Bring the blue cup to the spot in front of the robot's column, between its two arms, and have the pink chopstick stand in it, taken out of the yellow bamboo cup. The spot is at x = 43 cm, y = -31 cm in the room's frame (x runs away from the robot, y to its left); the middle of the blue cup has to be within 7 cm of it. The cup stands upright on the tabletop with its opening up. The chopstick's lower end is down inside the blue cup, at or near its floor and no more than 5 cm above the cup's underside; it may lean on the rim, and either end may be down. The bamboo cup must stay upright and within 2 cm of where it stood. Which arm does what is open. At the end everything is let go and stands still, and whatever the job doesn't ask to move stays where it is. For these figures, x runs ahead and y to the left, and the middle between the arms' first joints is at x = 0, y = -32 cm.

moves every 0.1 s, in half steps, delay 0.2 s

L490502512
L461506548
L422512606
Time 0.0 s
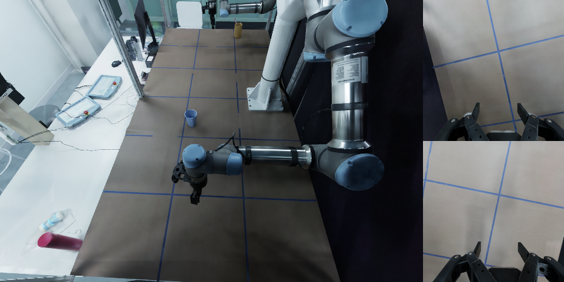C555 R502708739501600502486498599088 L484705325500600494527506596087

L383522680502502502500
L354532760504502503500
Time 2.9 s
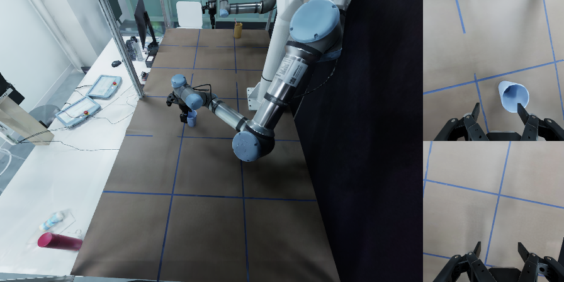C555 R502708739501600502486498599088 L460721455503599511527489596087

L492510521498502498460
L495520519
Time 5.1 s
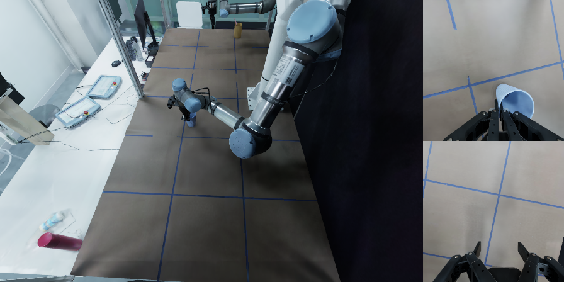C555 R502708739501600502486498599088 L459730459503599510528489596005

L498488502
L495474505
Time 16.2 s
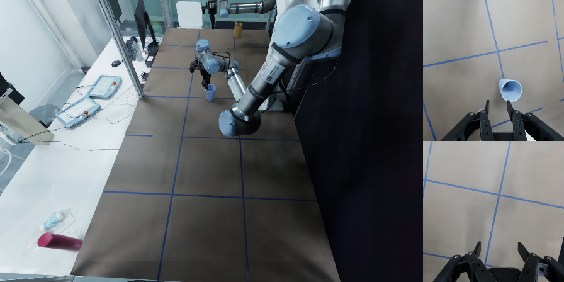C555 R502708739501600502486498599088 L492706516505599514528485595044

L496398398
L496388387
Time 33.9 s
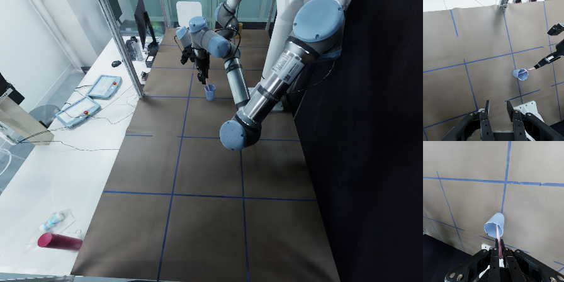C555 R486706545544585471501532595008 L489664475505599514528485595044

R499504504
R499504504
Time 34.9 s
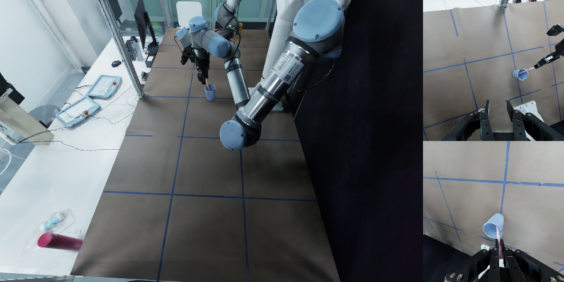C555 R486707545544585472501531595008 L489664475505599514528485595044

R500498500500500500540
R500498500500500500540
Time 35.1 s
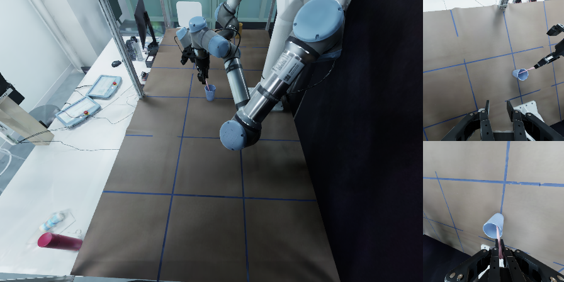C555 R486707545544585472501531595008 L489664475505599514528485595044

R500498500500500500534
R500498498500500500520
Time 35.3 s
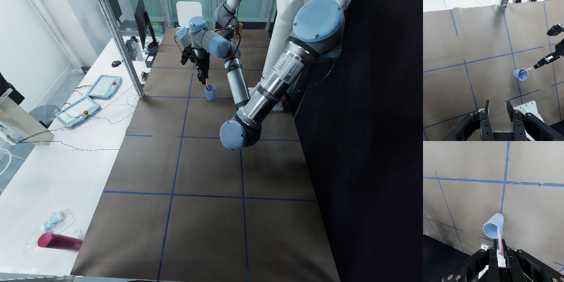C555 R486707545544585472501531595016 L489664475505599514528485595044

R500498498500500500506
hold
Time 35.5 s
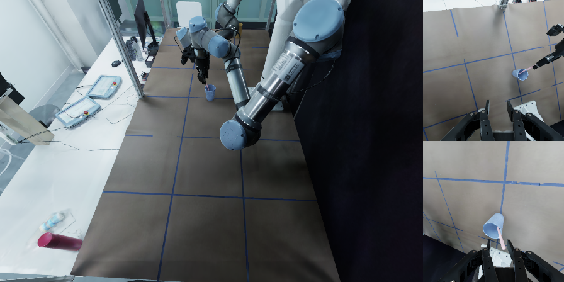C555 R486707545544585472501531595044 L489664475505599514528485595044

hold
hold
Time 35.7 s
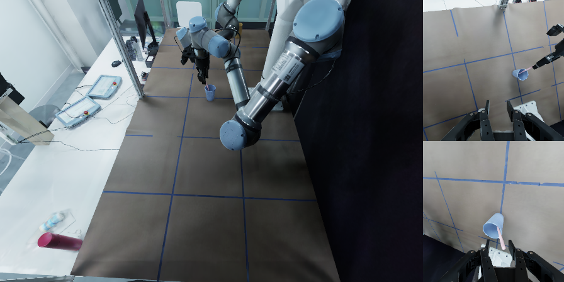C555 R486707545544585472501531595049 L489664475505599514528485595044

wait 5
R479458515500500500538
R459416527500500500538
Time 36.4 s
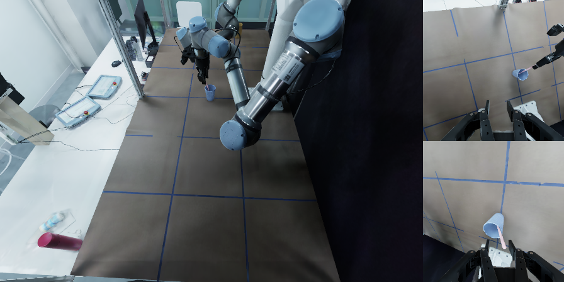C555 R486707545544585472501531595050 L489664475505599514528485595044

R447372535500500500538
R440338538500500502538
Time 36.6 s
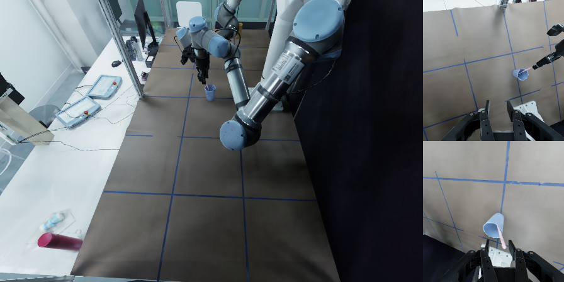C555 R485706545544585472501531595050 L489664475505599514528485595044

R454368530500500502528
R470404521500500502514
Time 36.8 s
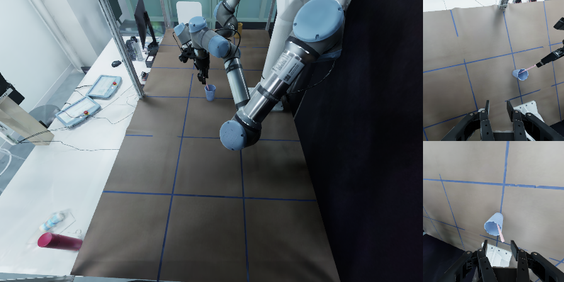C555 R482699547544585472501531595066 L489664475505599514528485595044

R483444513
R491470506
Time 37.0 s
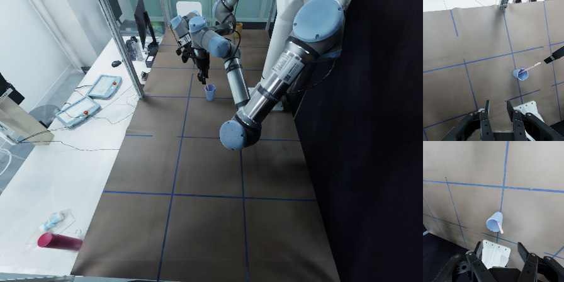C555 R480692549544585472501531595087 L489664475505599514528485595044

R495486503
R495492503
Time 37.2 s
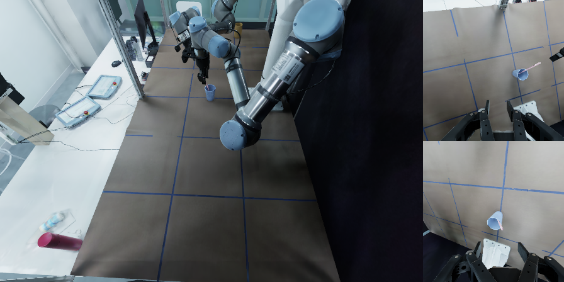C555 R478687550544585472500531595088 L489664475505599514528485595044

R498496502
hold
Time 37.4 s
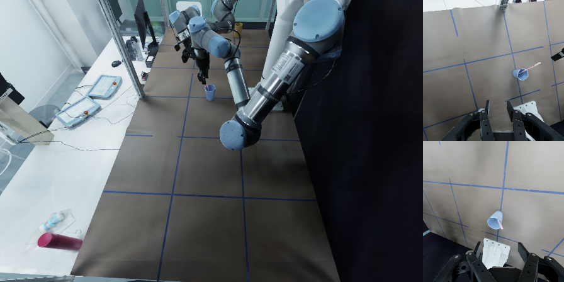C555 R478685550544585472500531595088 L489664475505599514528485595044

hold
hold
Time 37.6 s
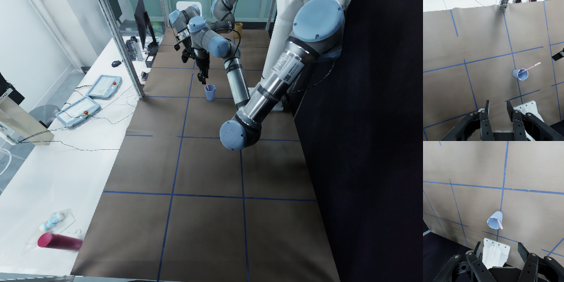C555 R477685551544585472500531595088 L489664475505599514528485595044

hold
hold
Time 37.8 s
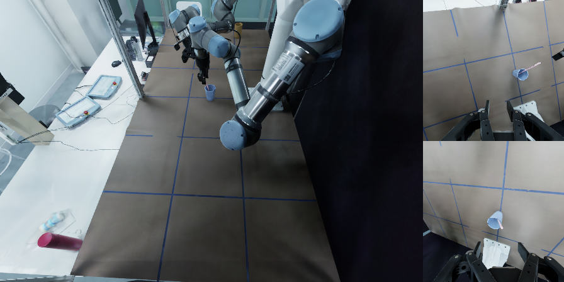C555 R477685551544585472500531595088 L489664475505599514528485595044

hold
hold
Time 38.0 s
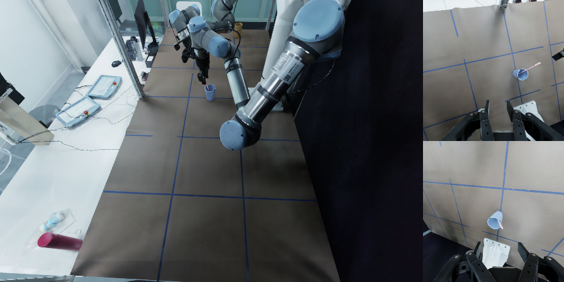C555 R477685551544585472500531595088 L489664475505599514528485595044

hold
hold
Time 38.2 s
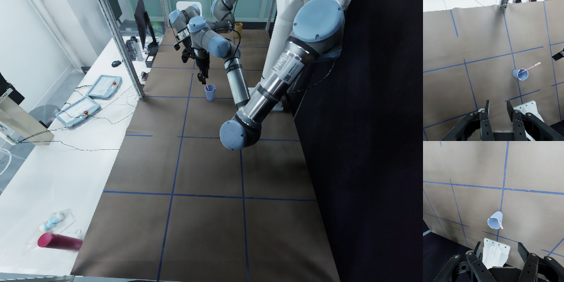C555 R477685550544586472500531595088 L489664475505599514528485595044

hold
hold
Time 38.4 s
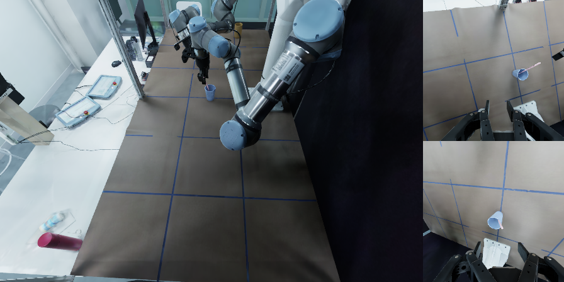C555 R477685550543586472500531595088 L489664475505599514528485595044

hold
hold
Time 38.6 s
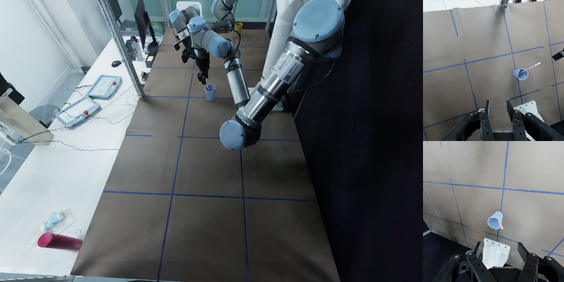C555 R477685550543586472500531595088 L489664475505599514528485595044

hold
hold
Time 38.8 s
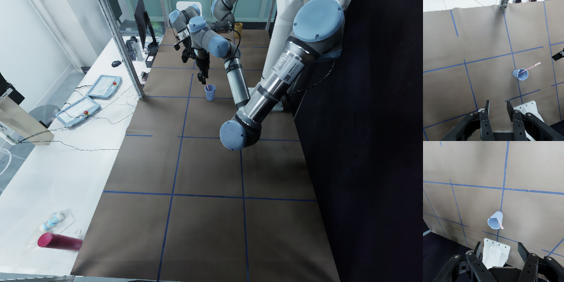C555 R477685550544585472500531595088 L489664475505599514528485595044

done
